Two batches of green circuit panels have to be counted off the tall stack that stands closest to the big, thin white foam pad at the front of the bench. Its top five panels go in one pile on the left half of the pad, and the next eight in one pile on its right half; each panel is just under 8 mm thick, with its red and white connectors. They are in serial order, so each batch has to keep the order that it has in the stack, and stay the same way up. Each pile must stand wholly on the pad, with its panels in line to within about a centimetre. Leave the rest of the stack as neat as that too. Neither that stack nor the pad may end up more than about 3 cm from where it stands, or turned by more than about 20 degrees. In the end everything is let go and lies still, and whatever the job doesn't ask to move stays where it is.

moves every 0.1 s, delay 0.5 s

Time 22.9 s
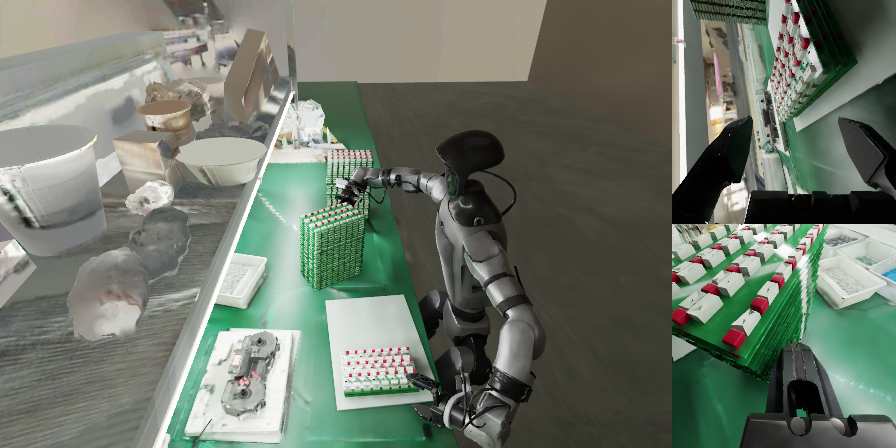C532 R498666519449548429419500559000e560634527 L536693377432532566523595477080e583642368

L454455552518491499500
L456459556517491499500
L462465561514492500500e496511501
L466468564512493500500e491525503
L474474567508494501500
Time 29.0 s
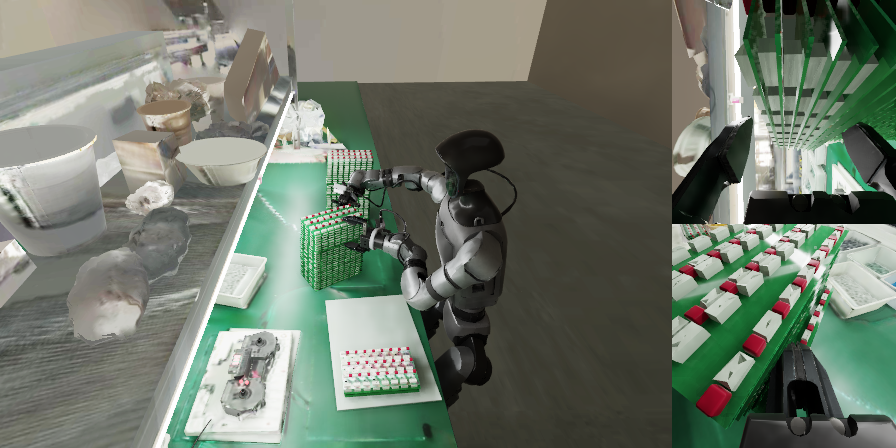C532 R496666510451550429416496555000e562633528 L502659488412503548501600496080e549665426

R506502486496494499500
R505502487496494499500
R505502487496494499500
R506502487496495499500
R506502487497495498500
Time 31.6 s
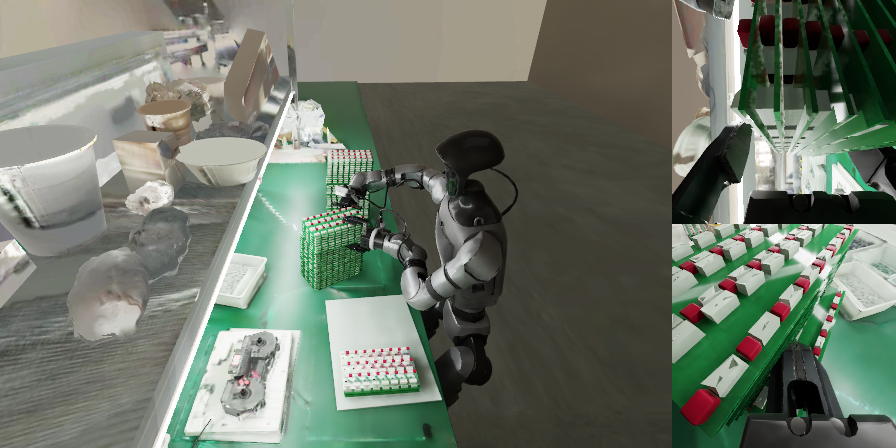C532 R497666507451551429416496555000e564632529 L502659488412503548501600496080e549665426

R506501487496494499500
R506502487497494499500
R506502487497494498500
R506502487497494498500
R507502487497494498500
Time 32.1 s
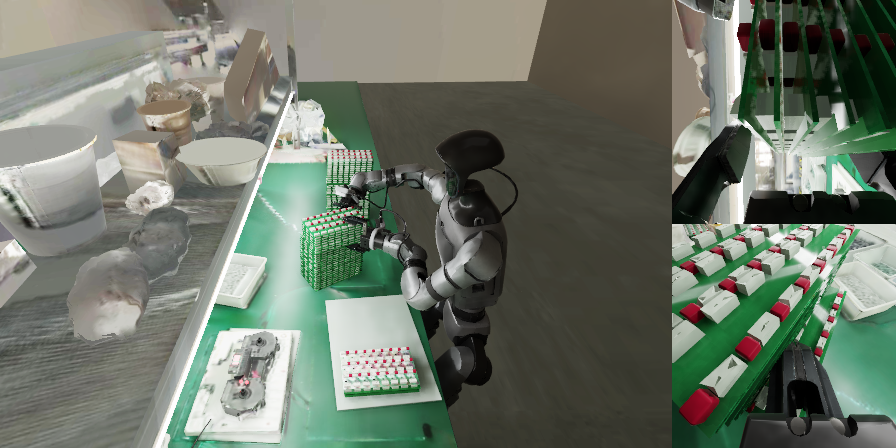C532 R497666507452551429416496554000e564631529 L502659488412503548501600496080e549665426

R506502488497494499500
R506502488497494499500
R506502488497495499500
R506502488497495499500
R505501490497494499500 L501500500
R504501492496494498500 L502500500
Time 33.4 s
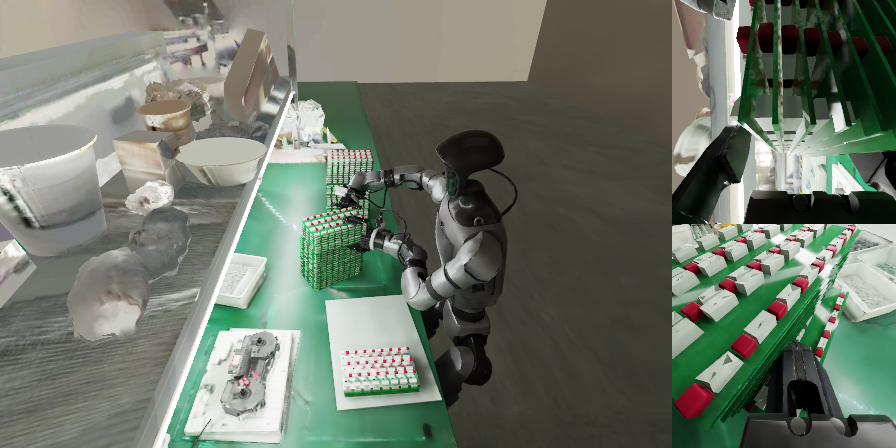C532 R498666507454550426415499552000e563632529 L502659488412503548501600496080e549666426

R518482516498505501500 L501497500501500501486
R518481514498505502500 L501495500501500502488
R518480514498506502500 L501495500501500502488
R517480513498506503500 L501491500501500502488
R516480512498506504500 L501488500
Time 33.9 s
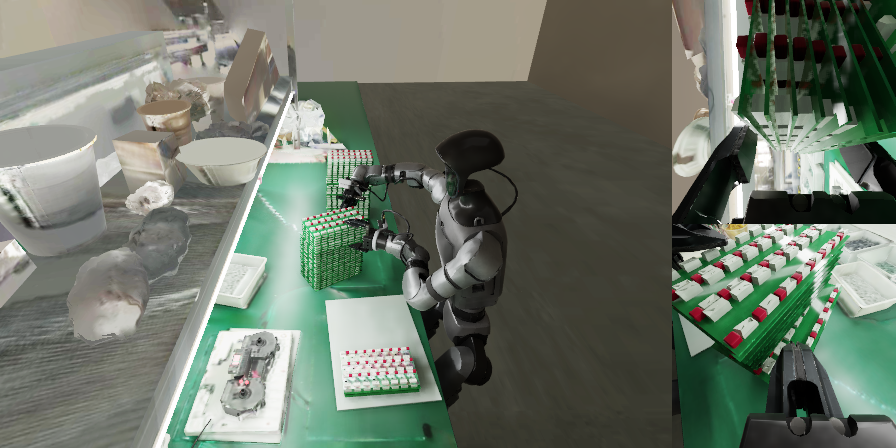C532 R502663514456551426414500551000e564630529 L504660488412505548503600495066e549666426

R509482508498505505500 L501481498
R504485505498503505500 L502475495
R500490502498502504500 L502473484502501502490e492497487
R500495502 L502473473502501503490e492499476
R499498502 L500475459502501504490
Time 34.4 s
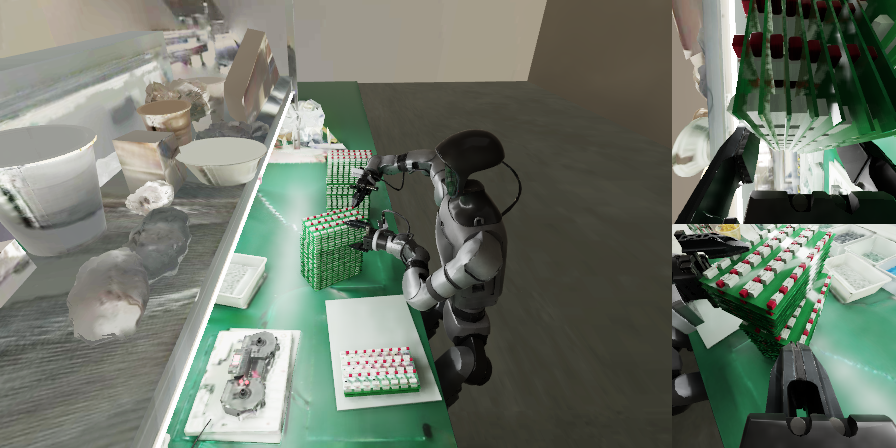C532 R513657522451552430419502559000e573620531 L504660488412506548503600495063e549666425

R500500502 L501474453503502505490
R500501503 L503479449503502505490
R501502502 L508480454504504505490
L511486457503505505490
L511493458503505505490
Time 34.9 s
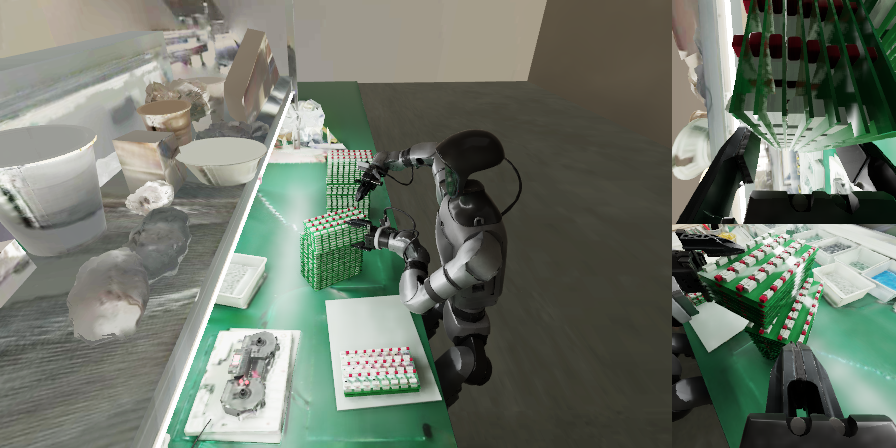C532 R515652524446548431421499562000e575615530 L505657482414512549508599490062e546664419

L513499463503506505490
L515503468504506506490
L517509475504506506490e538484460
L517513480503506506490e537485469
L516516486503506507490
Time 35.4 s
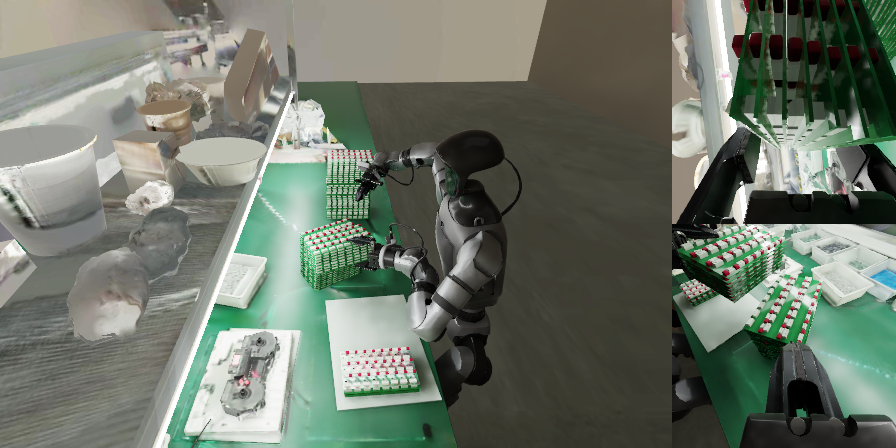C532 R515653524445549432422500562000e575615530 L507659458416518551511598484062e548661396

L513515490503506510490
L513518494503504509490
L515523497502504507490
L514522500502504505490
L512518503502504506490
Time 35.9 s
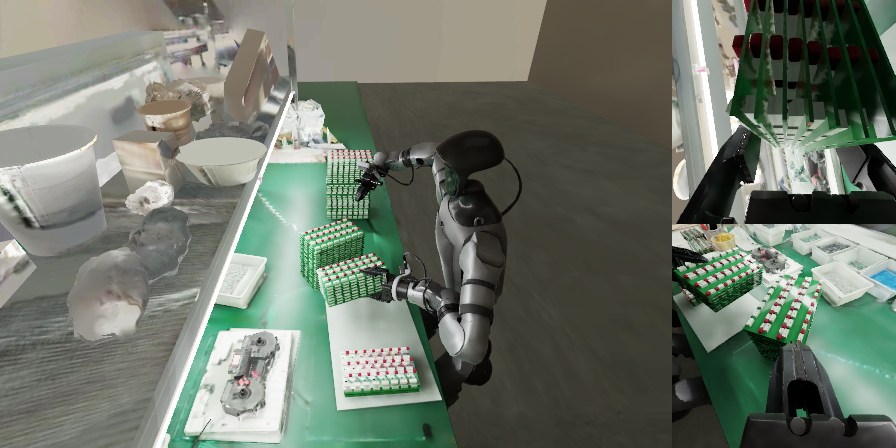C532 R515653524445549432422499562000e575615530 L516673444421525555516596479062e563655377

L509512504502502506490
L508511503502501506490
L506504503503502506490
L502499502503501506490
L502496503503501504490e506502501
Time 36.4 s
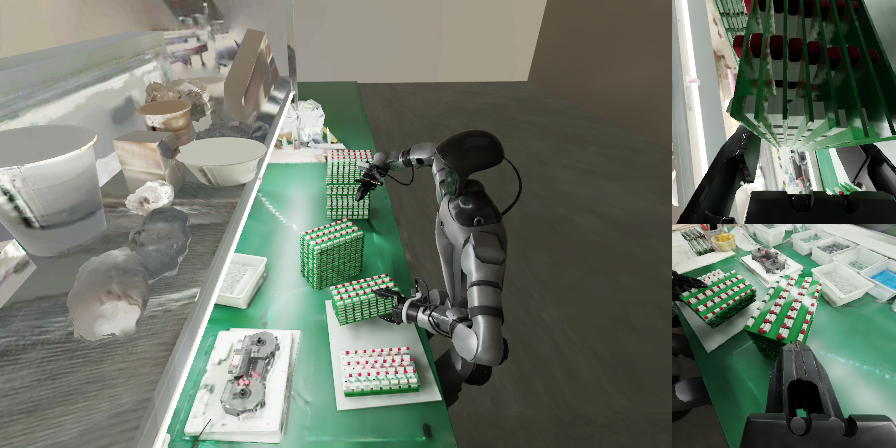C532 R515653524445548432422499562000e575615530 L524688441424525560513596476062e570655375

L501495502502501503490
L500493502502501502490
L500493502502502502490
L500493502503501502490
L501493502503501502490
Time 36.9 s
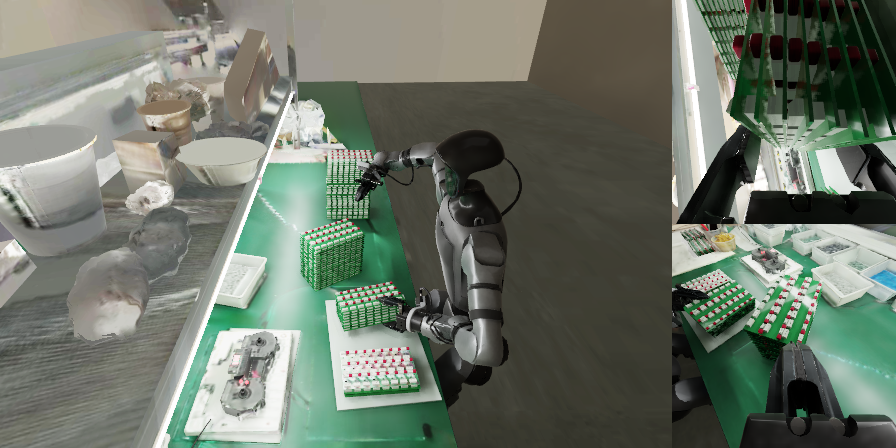C532 R515653524445548432422499562000e575615530 L527694441424523560509597476062e571659377

L500494502503501502490
L500494502502501502490
L499495501
L497495499
L498496498
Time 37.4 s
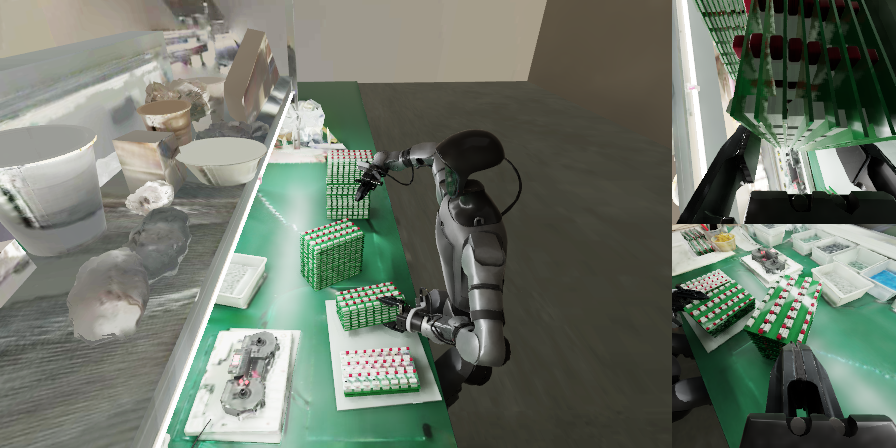C532 R515653524445548432422499562000e575615530 L527694441424522561509597476062e572659377

L499497499
L499498500
hold
hold
hold
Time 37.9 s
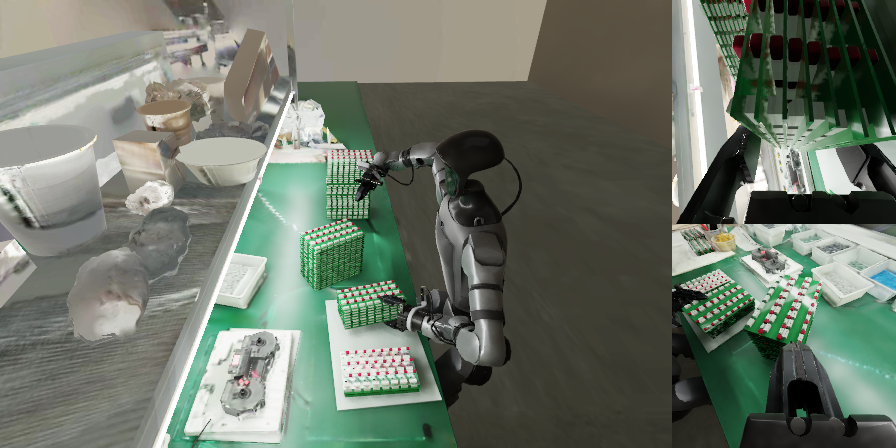C532 R515653524445548432422499562000e575615530 L527694442425521562509597477062e573659377

L499502500
L500504499
L500509499500499501490
L501513498500498500490
L501513499
L501511498
L500507498500499499505
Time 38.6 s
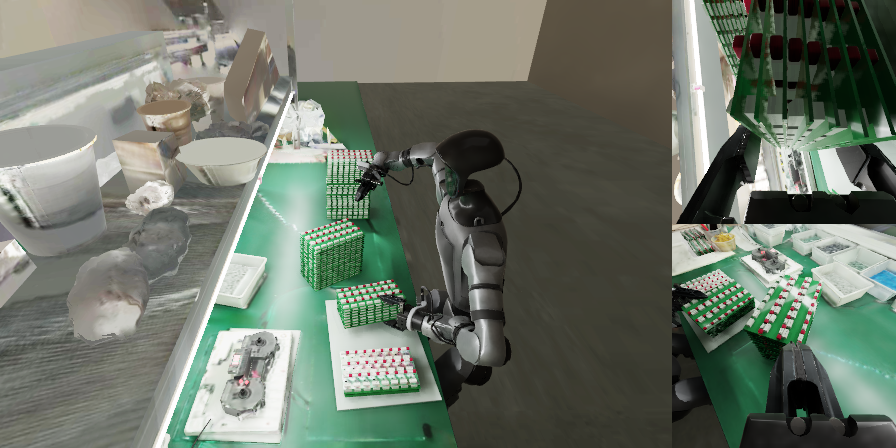C532 R515653524445548432422499562000e575615530 L527693442424520562507597477062e573659377

L501506498
L501506498
L501506498
L501505499
L501504499500499498514
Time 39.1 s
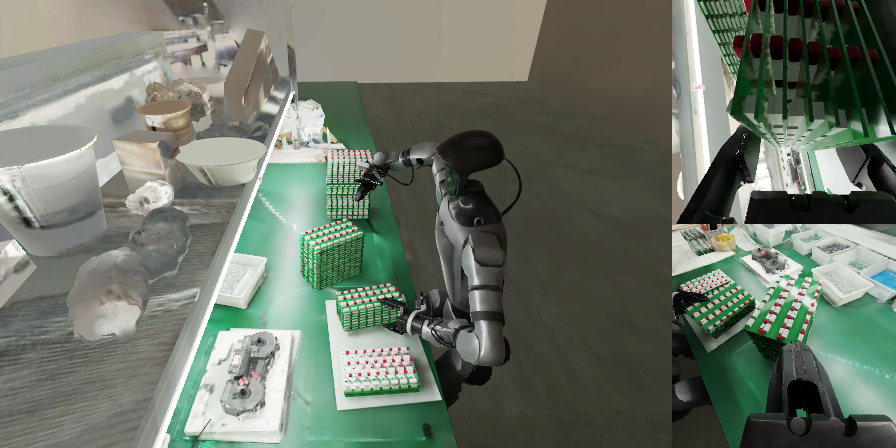C532 R515653524445548432422499562000e575615530 L527696441423518561505597478062e573661378

L501503499500499498507
L503504497500499496512
L505504496501499495507
L511507490499499490505
L516512485497499485500
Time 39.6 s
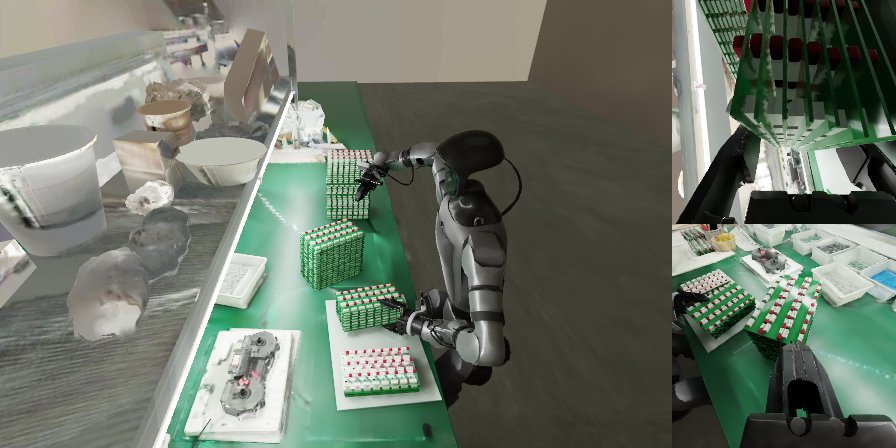C532 R515653524445548432422499562000e575615530 L527695441423516561504598479065e573661378

L521516482495499482500
L524518482495499481500
L529515480496500483500
L533513479496500486500
L531514481496500488500
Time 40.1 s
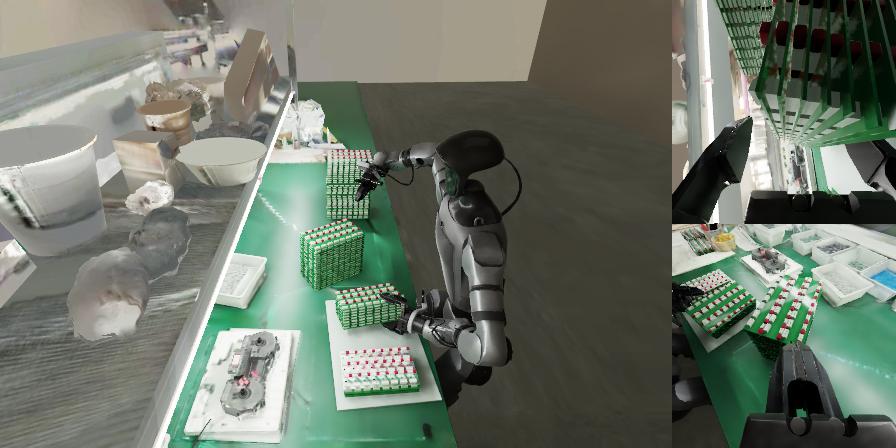C532 R515653524445548432422499562000e575615530 L527692440422514561504598483080e574659377

L527516483495500489500
L519518487494500490500
L515520491494500490500
L513521493494500490500
L513521493494500489500
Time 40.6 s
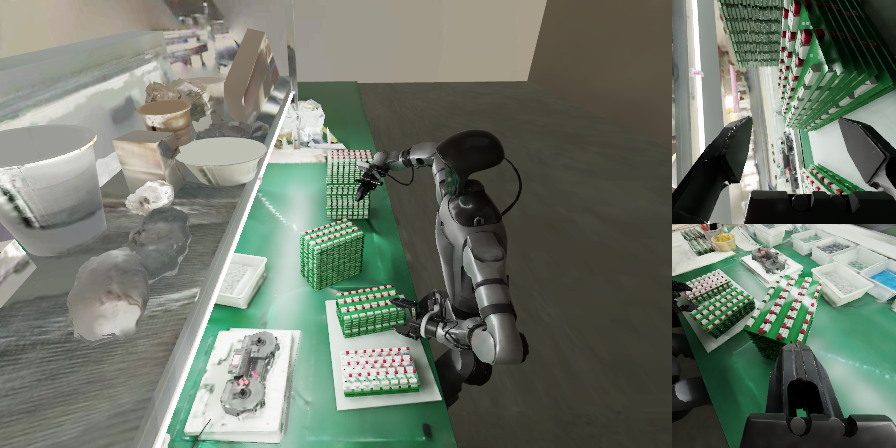C532 R515653524445548432422499562000e575615530 L535691433423522560515598483081e577651372

L512522493494500489500
L512522493494500489500
L510518494495500491500
L507511497497500495500
L503506498498500497500
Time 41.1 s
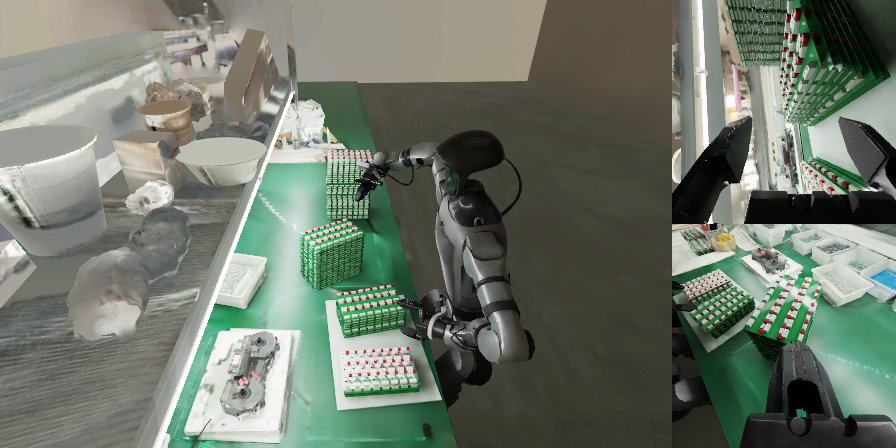C532 R515653524445548432422499562000e575615530 L538689431423521560514598484081e579649370

L501503499
hold
hold
hold
R504500496
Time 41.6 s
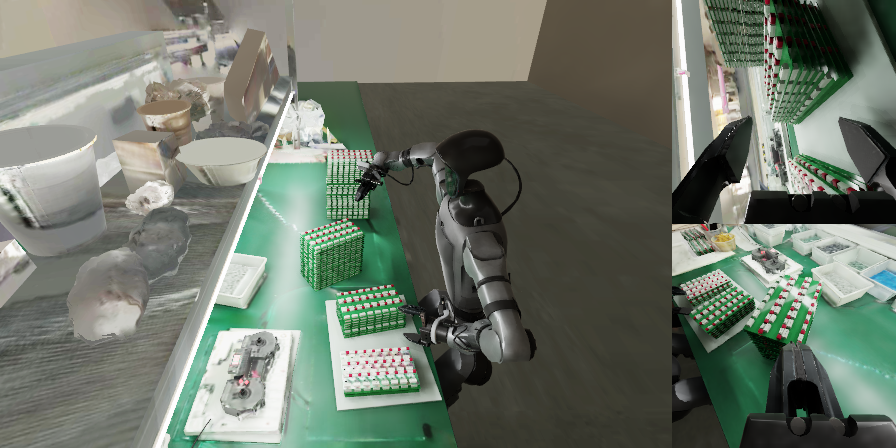C532 R515653524445548432422499562000e575615530 L540694429425530559522595479080e579648370

R509501491501500499500
R519504477502501498500
R526506466501502499500
R533515461501505498500
R535522461501507497500
R537533458503505493500
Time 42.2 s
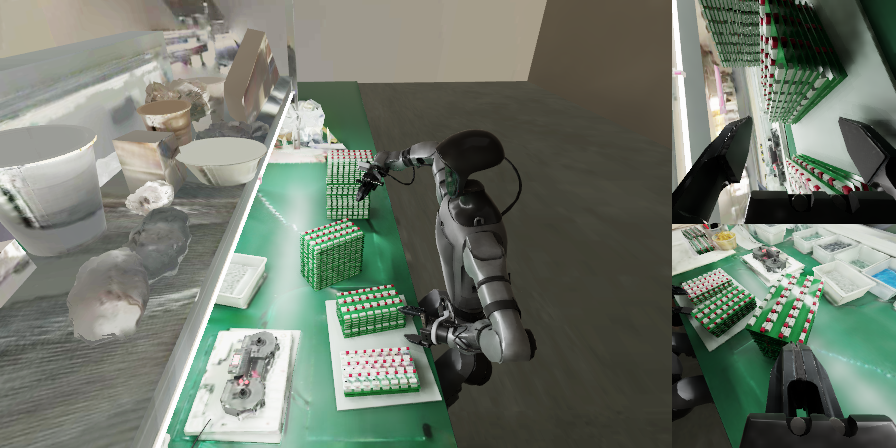C532 R516653523446550432421500562000e575612529 L541695429425531559523595479080e579648370

R537543458504503490500
R534552459505503488500
R523548456504502492500
R513546455504501494500
R507546456505500495500
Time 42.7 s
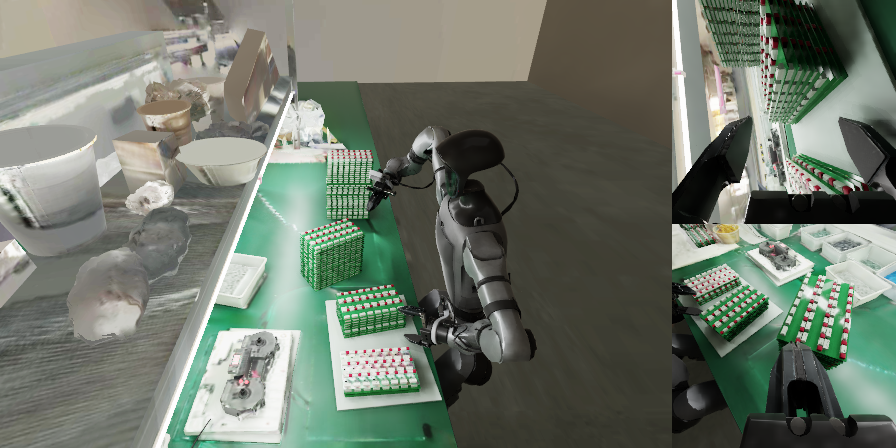C532 R524655507444552436423495564000e572599521 L541695429425531559523595479080e579648370

R500547458505499495500
R494546459505499495500
R488542466507499496500
R485539470508499496500
R484532478507500496500
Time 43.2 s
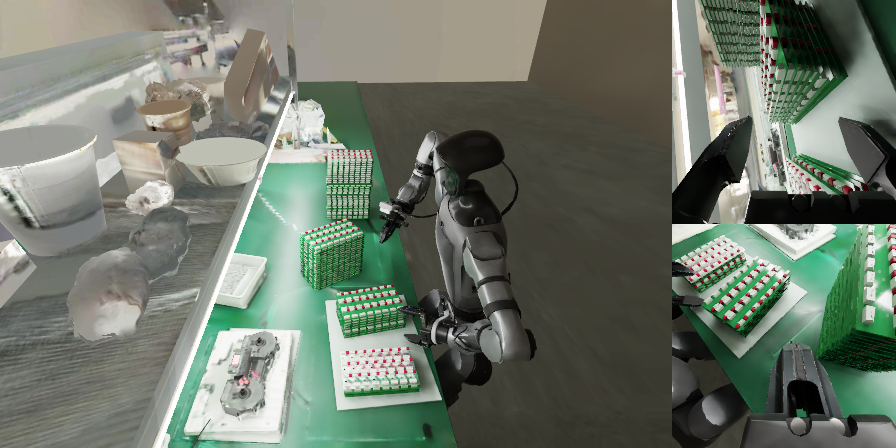C532 R532674489446561443427500569000e575606525 L541695429425531559523595479080e579648370

R485526482505500496500e485542488
R488520485503500496500e489531488
R487514487502499498500
R489507491
R494504492
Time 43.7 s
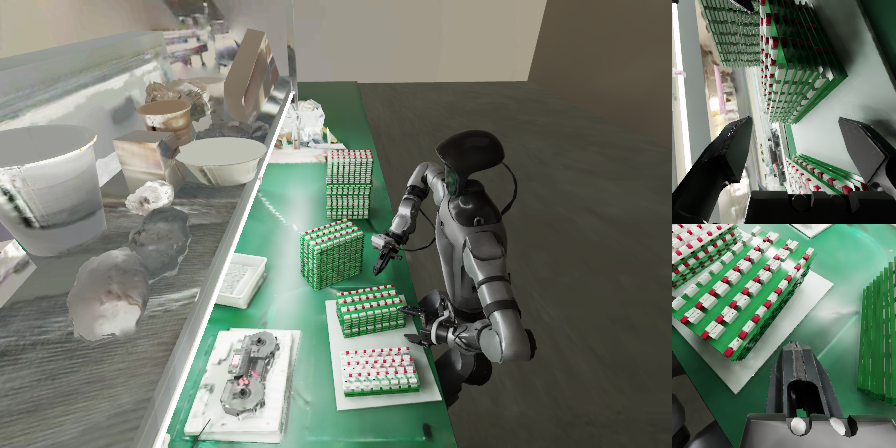C532 R525692473448566446428499569000e571633530 L541695429425531559523595479080e579648370

R499501492
R501499492
R502498492
R503497491
R503497491
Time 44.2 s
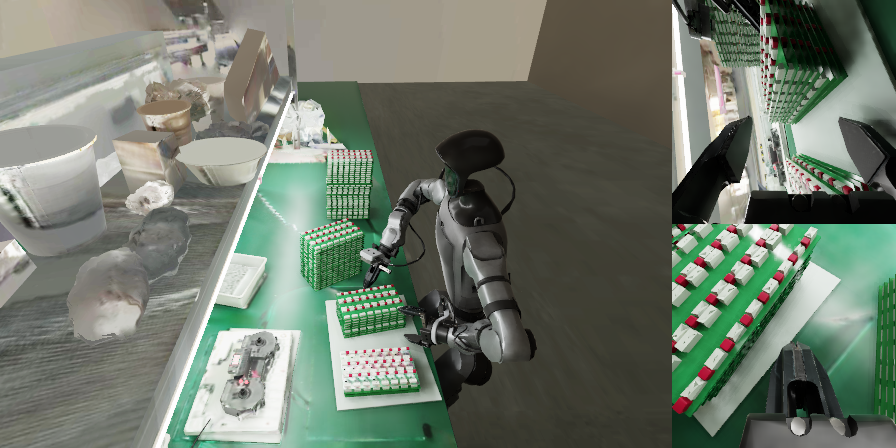C532 R519700469449571451430499571000e566645526 L541695429425531559523595479080e579648370

R502497491
R502497493
R501498496
R501499498
hold
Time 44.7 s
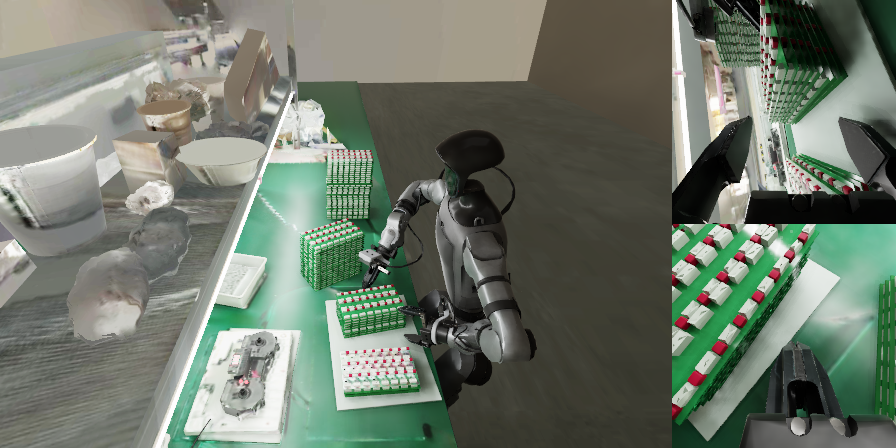C532 R518701469450572451430499571000e565646525 L541695429425531559523595479080e579648370

hold
R500500497
R500501494
R501502489500499501500
R501502487500498501500
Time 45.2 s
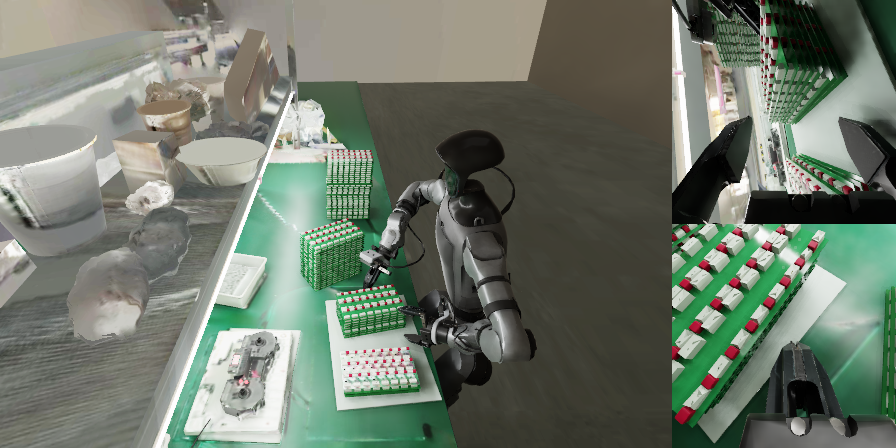C532 R519700467450571450428499570000e565646525 L541695429425531559523595479080e579648370

R501502487
R500502491
R501502493
R501502493
R502501492
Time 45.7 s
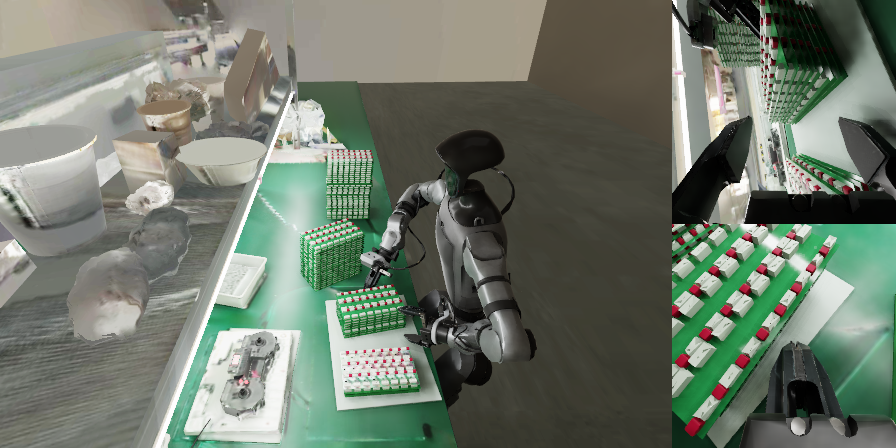C532 R519700463451570448427500569000e564648524 L541695429425531559523595479080e579648370

R503500490
R503500490
R504499490498498499500
R504499491497498498500
R504499492497498498500
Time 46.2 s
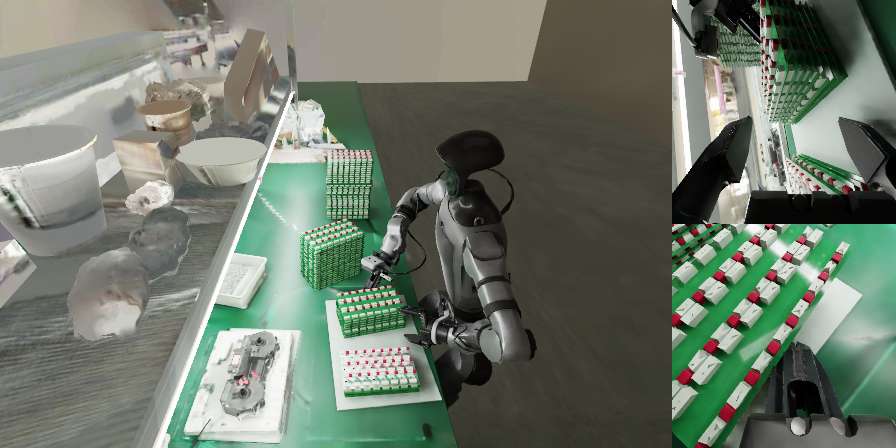C532 R519701460450570450427497569000e562650522 L541695429425531559523595479080e579648370

R504499492497498498500
R504499492497498498500
R504499492497499498500
R504499493497499498500
R504499494
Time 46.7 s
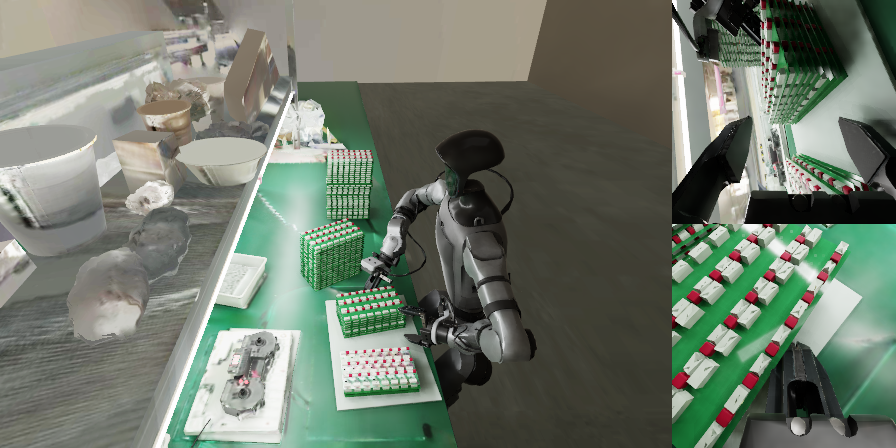C532 R518701460449571451428495569000e561651521 L541695429425531559523595479080e579648370

R503499496
R503499497
R503500497
R502500498
R502500498
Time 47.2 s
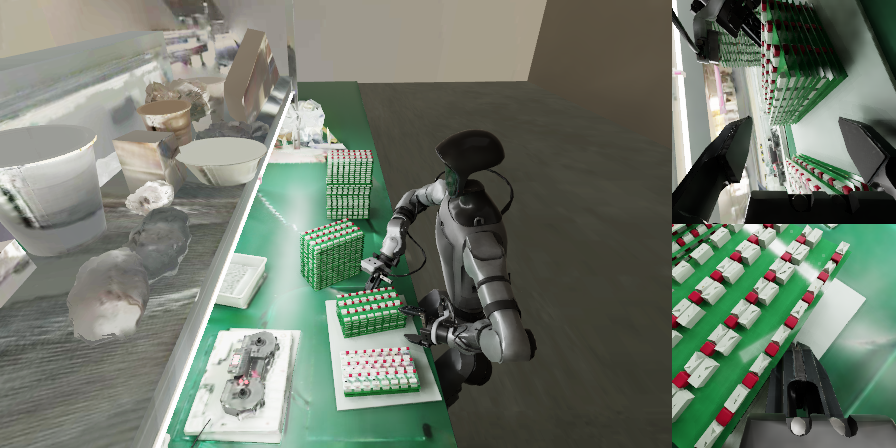C532 R519701459450570450427497569000e561651520 L541695429425531559523595479080e579648370

R501500499
R501500499
R501499502 L500497500
R501498504 L500495500
R502495511500500500514 L500487500
R499492519501501501505 L501482501
R500485524502501502505 L501477501
R500479526503503503500 L500474502
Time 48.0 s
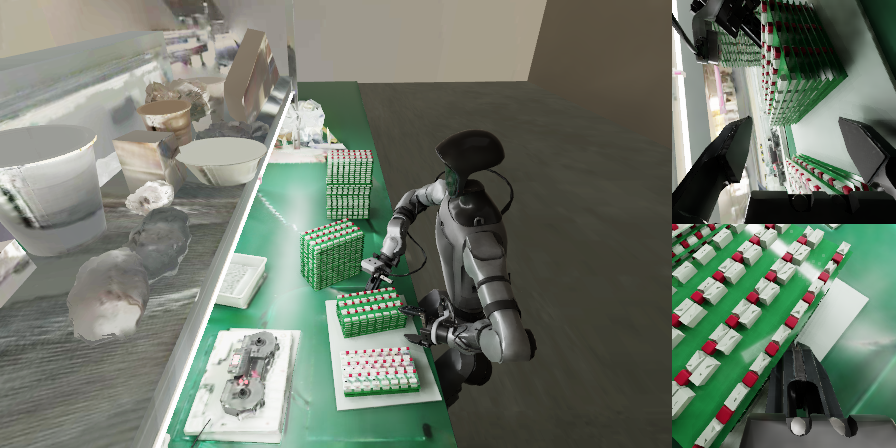C532 R519701458450570449427498568000e561651521 L541695429425531559523595479080e579648370

R502475522503503503514 L499474502
R503474517502503503512 L499475502
R502478512502503503525 L500482502
R501481509503503503520 L500487501
R500484507503503503530 L500493501
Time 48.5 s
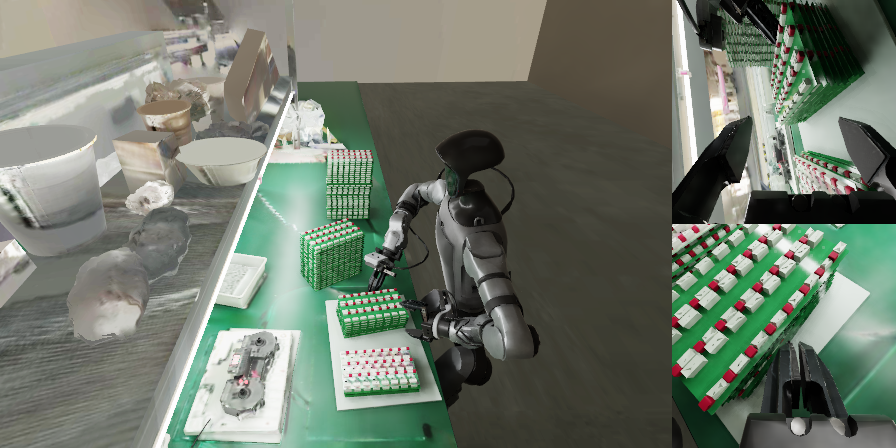C532 R523697462454570445425502566005e564646524 L541688429426532559523595478080e579644369

R500485508504503503521 L500497501
R500487509504503503528
R500487509505503503518
R498491509505503503516
R496494509504503503508
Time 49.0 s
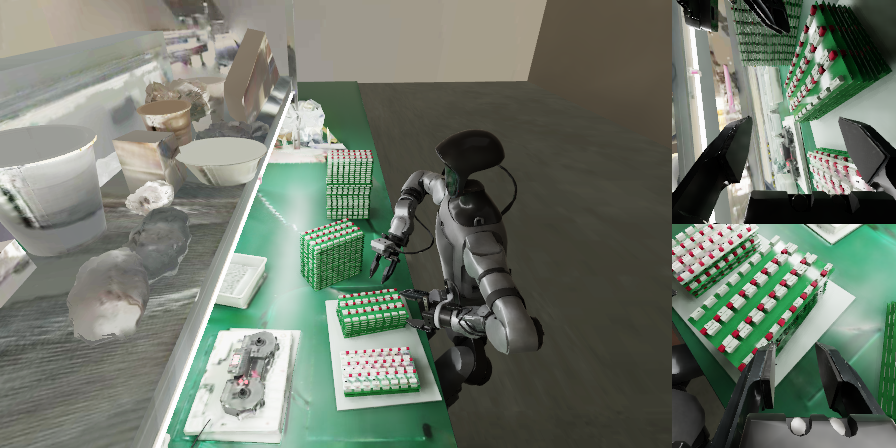C532 R528687464454569444424503565041e567637529 L541680429425531559523595479080e579638367

R494498510504503502500
R492500511505504503500
R491501510505504503500
R491502511505503503500
R492502511505503502500
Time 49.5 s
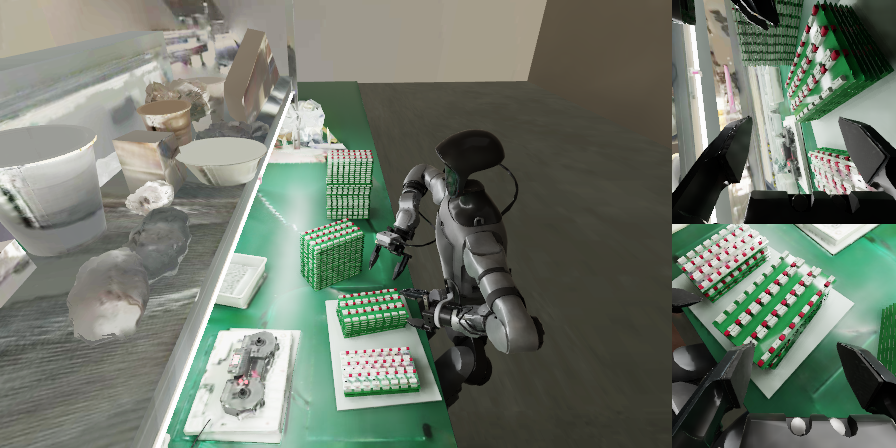C532 R531681463454569443424503565077e568633530 L541680429426531559523595478080e579638367

R491503511505503503500
R493502509504503502500
R495501506502502502500
R498500503
R498500502
